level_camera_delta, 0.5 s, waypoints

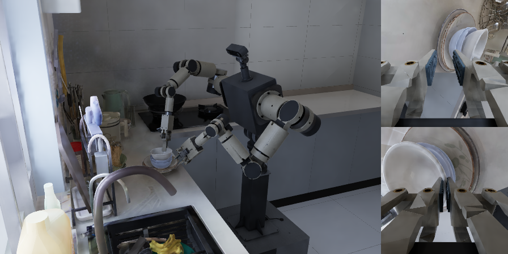R -139 733 1669, -10 93 -34, 30 36 88, 3. L -60 724 1508, -48 70 53, -53 -71 46, 24. Base. Camera 832, 0 34 94, 100 0 0

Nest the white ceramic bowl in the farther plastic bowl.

R500504500500500500497 L500500500500500500501
